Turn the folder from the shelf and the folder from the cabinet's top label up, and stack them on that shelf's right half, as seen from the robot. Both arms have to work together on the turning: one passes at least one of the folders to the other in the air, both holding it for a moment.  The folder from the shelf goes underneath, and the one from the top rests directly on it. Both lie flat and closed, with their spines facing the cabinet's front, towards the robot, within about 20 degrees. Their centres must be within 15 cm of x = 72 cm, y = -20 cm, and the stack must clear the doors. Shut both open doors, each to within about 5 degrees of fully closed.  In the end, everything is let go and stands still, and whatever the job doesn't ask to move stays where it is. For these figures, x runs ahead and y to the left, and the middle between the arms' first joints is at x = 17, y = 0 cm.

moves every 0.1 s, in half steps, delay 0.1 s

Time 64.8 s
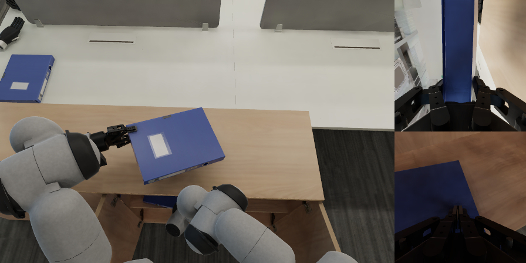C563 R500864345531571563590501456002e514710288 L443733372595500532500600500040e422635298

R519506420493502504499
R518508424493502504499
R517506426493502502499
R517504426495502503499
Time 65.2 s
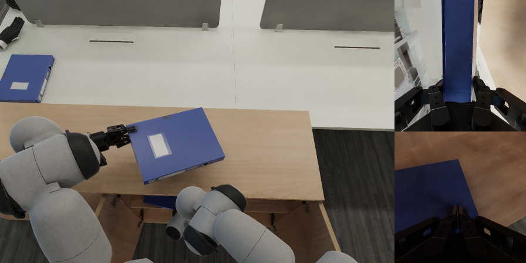C563 R500864342531572562589501455002e513709287 L443733372595500532500600500040e422635298

R515506425495500503499
R516506430495500503499
R515504436495500505499
R513504441495500505499
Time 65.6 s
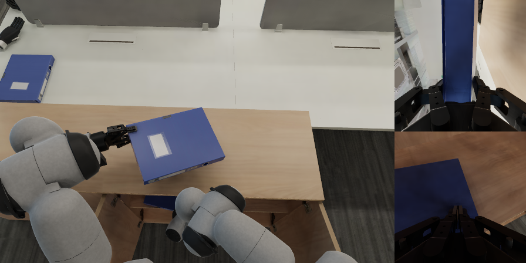C563 R501864339531572563589500455002e512709287 L443733372595500532500600500040e422635298

R512506445495500505499
R500500500500500500499
hold
hold
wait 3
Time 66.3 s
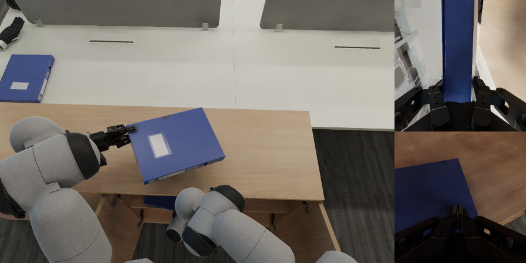C563 R501864339531572562589500455002e512708287 L443733372595500532500600500040e422635298

hold
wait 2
R498484493505498497499
R499466487508498494499
R490458468501486482499
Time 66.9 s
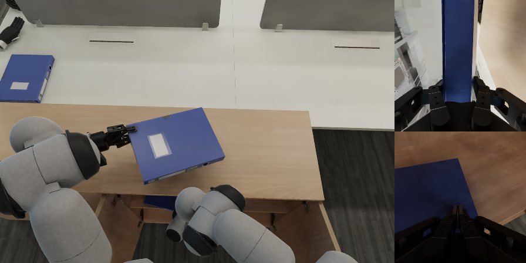C563 R501864339532571563589500454002e512708286 L443733372595500532500600500040e422635298

R479452447493476469499
R471448428482464456499
R467444419478458451499
R471444420476452448516
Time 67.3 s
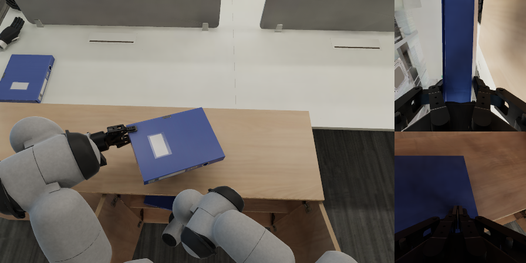C563 R497863332534571562593482469002e510707285 L443733372595500532500600500040e422635298

R480446425474450448516
R492456436476446450530
R500464444476444450519
R509476457479442453529
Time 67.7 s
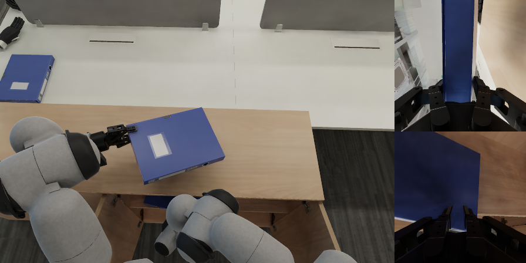C563 R492861323534572561590457500030e507705282 L443733372595500532500600500040e422635298

R513484464483440454517
R515494475487436455528
R514502485490432458516
R516510494494428459528
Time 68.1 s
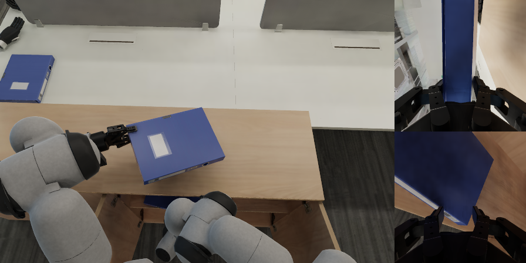C563 R494862319533571562574440531059e506705279 L443733372595500532500600500040e422635298

R515516500497426462516
R509518498501424463524
R501520498503422466512
R491520496504420468510
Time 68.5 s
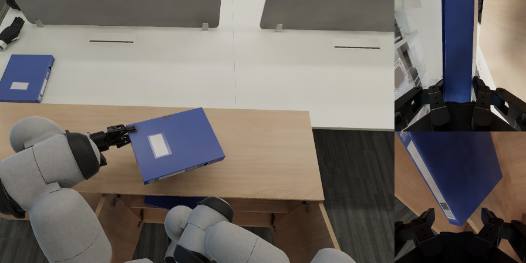C563 R497867319523568570545429554084e504710275 L443733372595500532500600500040e422635298

R485522496506420469500
R481522495509420471500
R476524496509420471500
R478514498509442482500
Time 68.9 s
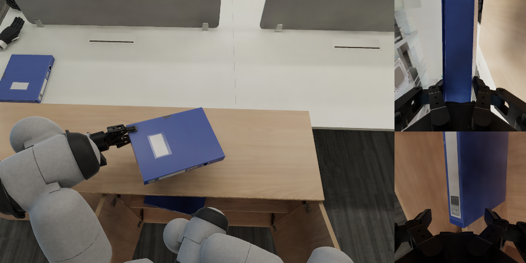C563 R498871318506564577510423563085e503715268 L443733372595500532500600500040e422635298

R479504501506464491500
R476494504505480497500
R475488508504486501500
R477486509504488501500
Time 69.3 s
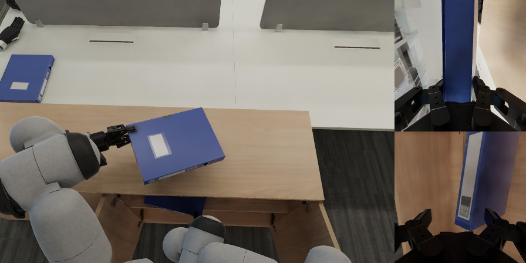C563 R497874317501563578499422563085e502718264 L443733372595500532500600500040e422635298

R482486508503490503500
R488488505503492503500
R492488500
R494490498
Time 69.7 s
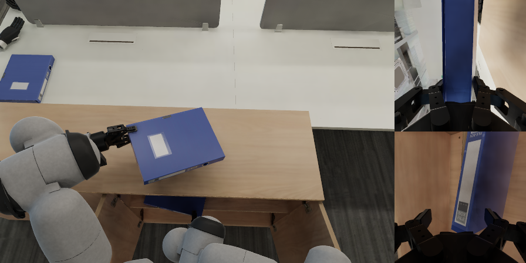C563 R495873318497562579496421562085e502718263 L443733372595500532500600500040e422635298

R499492498
R503494497
R506494500
R508494500
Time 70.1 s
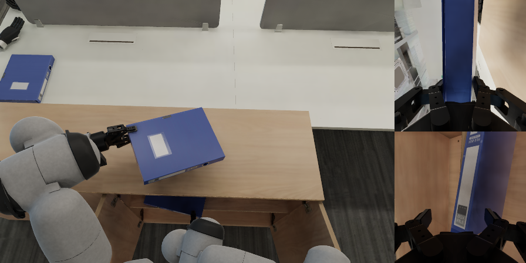C563 R494873318496561579497421561085e502718262 L443733372595500532500600500040e422635298

R506494500
R504494499
R501496498
R498496499
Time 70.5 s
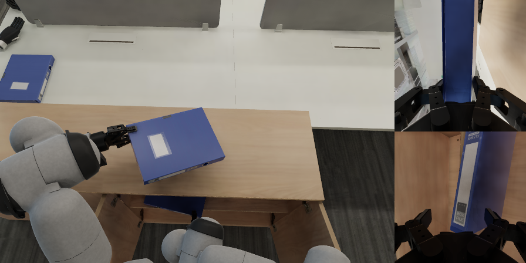C563 R495872318496561579497421561085e501718262 L443733372595500532500600500040e422635298

hold
hold
hold
R501504498
